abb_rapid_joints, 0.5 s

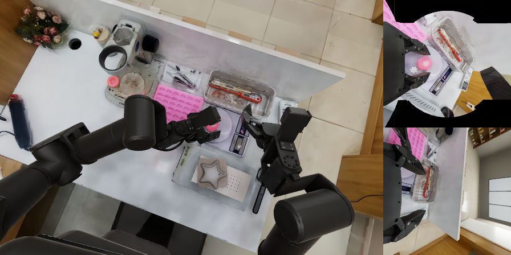R joints 1 -18 -9 -142 -49 83 -23, 474 -220 184, 79 14 -60, 17 -98 -1, 108. L joints -22 16 -46 -116 47 74 25, 393 -85 53, 44 -47 -76, -73 -68 0, 62. Camera 239 -54 780, 16 6 -99, 33 -94 0
T_ROB_R: MoveAbsJ [0.7,-17.9,-9.5,-142.3,-48.9,82.6,-23.1], vmax, fine, tool0;
T_ROB_R: g_MoveTo 108.0;
T_ROB_L: MoveAbsJ [-22.3,16.3,-46.1,-116.0,46.9,74.5,24.6], vmax, fine, tool0;
T_ROB_L: g_MoveTo 61.9;

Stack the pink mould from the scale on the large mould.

T_ROB_L: MoveAbsJ [-22.2,14.5,-43.2,-118.5,49.5,79.4,27.5], vmax, fine, tool0;
T_ROB_L: g_MoveTo 37.1;
